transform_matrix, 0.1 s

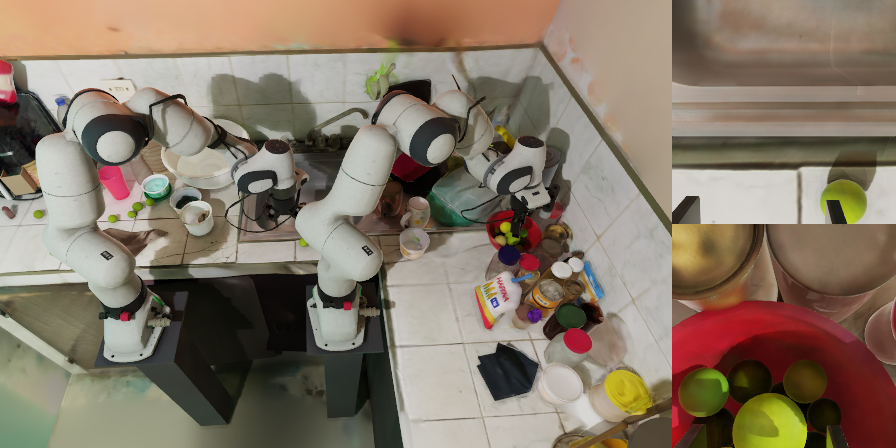R 196 -921 121, -12 -21 -97, -82 57 -2, 64. L 278 -148 93, 1 0 -100, -2 -100 0, 66. Camera -599 -267 1189, 62 -3 -78, -5 -100 0
right matrix: -0.553 -0.824 -0.125 0.196 -0.797 0.567 -0.208 -0.921 0.242 -0.015 -0.970 0.121; gripper: 0.064
left matrix: 1.000 -0.015 0.014 0.278 -0.015 -1.000 -0.001 -0.148 0.014 0.001 -1.000 0.093; gripper: 0.066

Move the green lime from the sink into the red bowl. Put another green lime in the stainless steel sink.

right matrix: -0.540 -0.827 -0.155 0.189 -0.805 0.561 -0.190 -0.886 0.244 0.022 -0.969 0.131
left matrix: 1.000 -0.005 -0.012 0.276 -0.005 -1.000 0.002 -0.113 -0.012 -0.002 -1.000 0.120
